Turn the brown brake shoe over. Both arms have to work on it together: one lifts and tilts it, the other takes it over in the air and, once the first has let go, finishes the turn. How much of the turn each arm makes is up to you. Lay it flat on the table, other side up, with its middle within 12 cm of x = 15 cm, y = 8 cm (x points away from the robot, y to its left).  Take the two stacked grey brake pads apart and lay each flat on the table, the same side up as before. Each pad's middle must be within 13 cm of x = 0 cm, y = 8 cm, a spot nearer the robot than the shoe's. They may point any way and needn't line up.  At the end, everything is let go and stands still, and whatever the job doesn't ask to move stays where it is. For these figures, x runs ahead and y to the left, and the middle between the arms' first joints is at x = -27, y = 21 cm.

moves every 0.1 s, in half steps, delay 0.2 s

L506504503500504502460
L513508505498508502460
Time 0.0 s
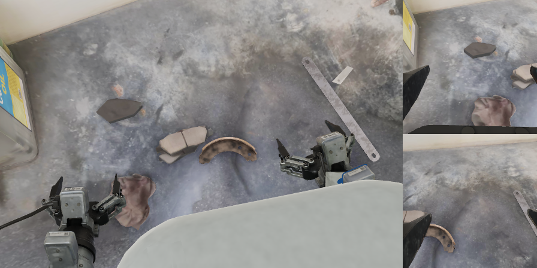C576 R551749317472558577594501534102e606672181 L451748295497559581600498505101e450671149

L531518510495518503467
L542526514495526505487e444518528
L552534518495534507500e433524540
L559538520492538509500
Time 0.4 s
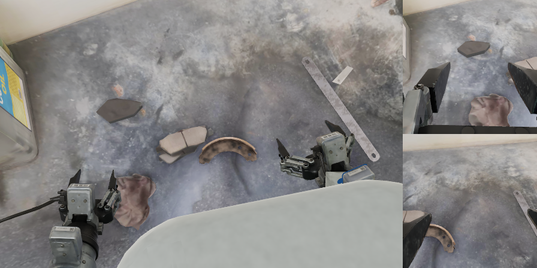C576 R551749317472558577594501534102e606672181 L455750296503560580600500496061e446673151

L536524513495522505500
L536522515495522505500
L552534516492534509500
L533522517497522506500
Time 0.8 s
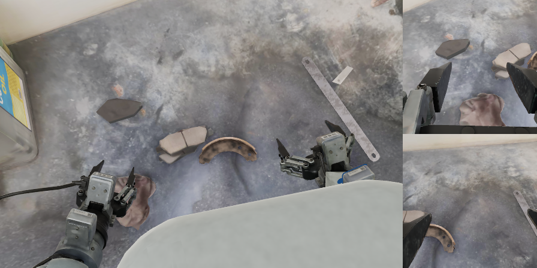C576 R551749317472558577594501534102e606672181 L465756299516564575597504475059e435677159

L534522515495522505500
L552534514492534509500
L556534525494538509500
L557538523492538509500
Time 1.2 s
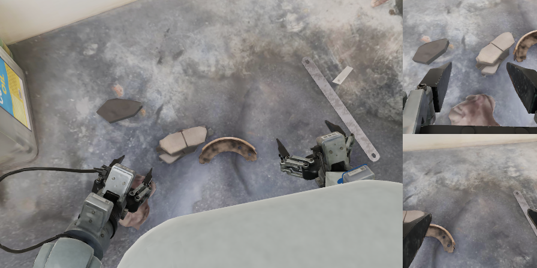C576 R551749317472558577594501534102e606672181 L474761302528568568589508456059e428682168

L557538523492538511500
L554536525492538509500
L555536523492538509500
L550538524492538511500
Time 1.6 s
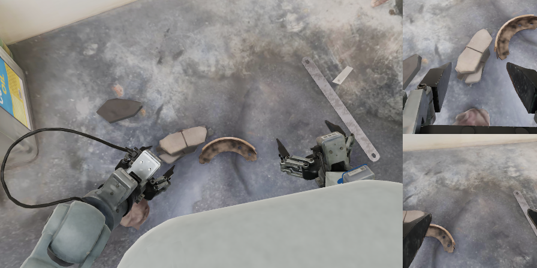C576 R551749317472558577594501534102e606672181 L487768306541574554573510432059e420689185

L555536523492538511500
L552534524492538509500
L553536522492538509500
L550536524494538511500
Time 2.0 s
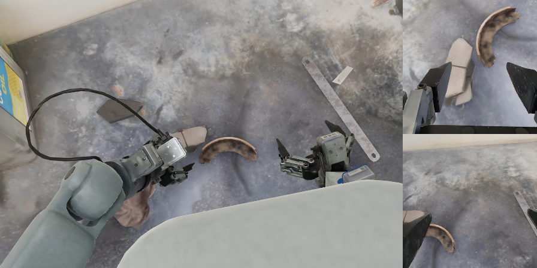C576 R551749317472558577594501534102e606672181 L498775310549579537550509414059e418694206

L553536522494538509500
L550536524492538509500
L524524515495522507500
L521520516497518507500
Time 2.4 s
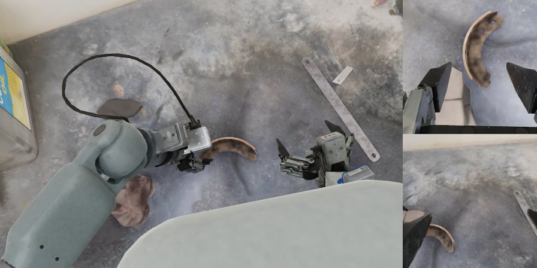C576 R551749317472558577594501534102e606672181 L510782313552584518524507403059e421697226

L527526509495524507500e534504557
L534520513495524505500
L513514509497512504500
L507514507497510504500
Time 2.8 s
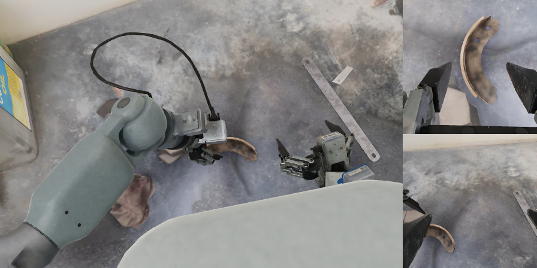C576 R551749317472558577594501534102e606672181 L516786316550586507507504400059e427698240

L511514504497512504500
L517510507497512504500
L511510504497510504500
L509510506497508504500
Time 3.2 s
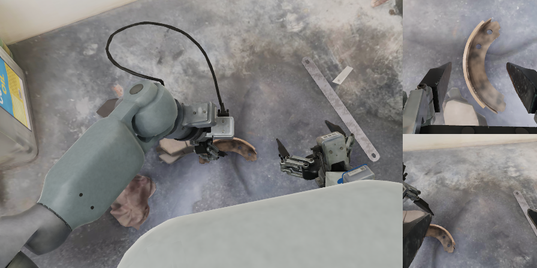C576 R551749317472558577594501534102e606672181 L519788317549587501498503400059e431697247

L506508503498506502500
L507508503500506502500
L507510503499508504500
L508506502498506502500e505490525
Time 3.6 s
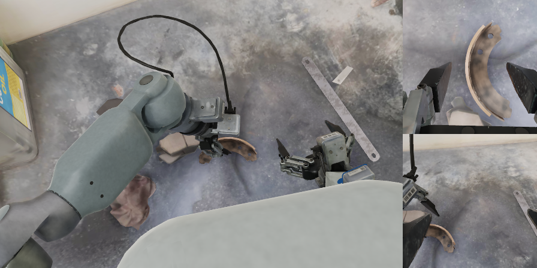C576 R551749317472558577594501534102e606672181 L521790318547588498493501400059e434697251

Le497492516
L494504501
L496504499
hold
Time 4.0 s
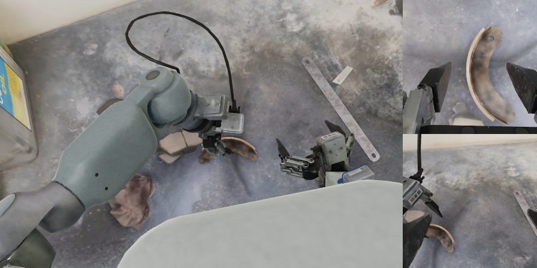C576 R551749317472558577594501534102e606672181 L523791318546588495489500401059e435696255

hold
L500512500
L500522500
L500530498
L500532498500502500500
L499530496
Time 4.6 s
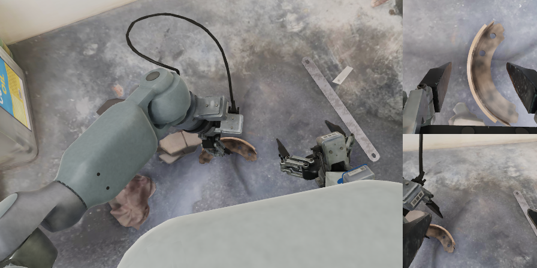C576 R551749317472558577594501534102e606672181 L522793319546588496489501401059e436696255

L498524498
L500520498
L500514498e500494512
L500514498e498494512
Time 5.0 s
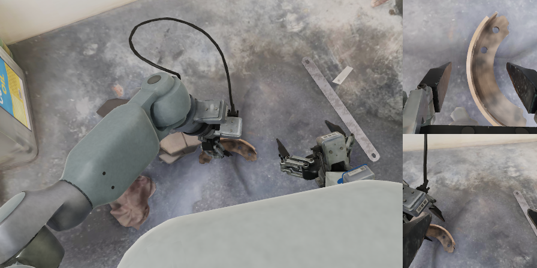C576 R551749317472558577594501534102e606672181 L522798319546588495489501401059e438696256

L496514501
L496516499
L502512498
L500506500500500500460
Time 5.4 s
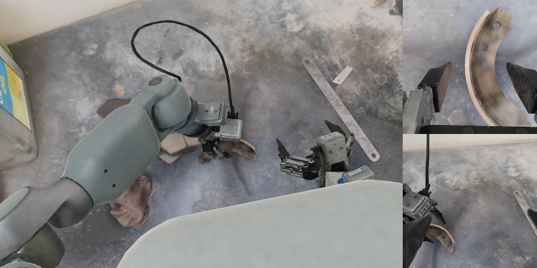C576 R551749317472558577594501534102e606672181 L522801318546589495488501401059e439696257

L500502500500500500460
L500500500500500500460
L500500498500500500470
L500500498500500500470
